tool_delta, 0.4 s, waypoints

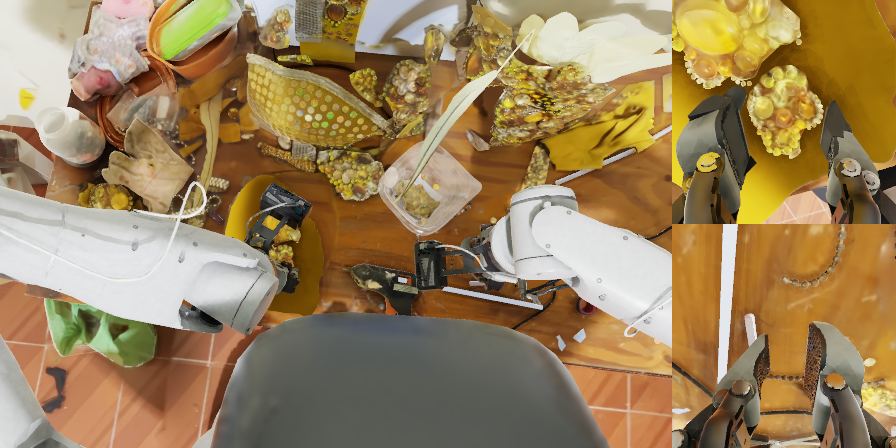R 221 911 126, -10 99 -1, -5 0 100, 24. L -92 916 124, 13 96 24, 87 0 -49, 46. Camera 944, 0 98 20, 100 0 0

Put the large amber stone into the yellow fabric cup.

R500500500500500500501 L490446458505496470511
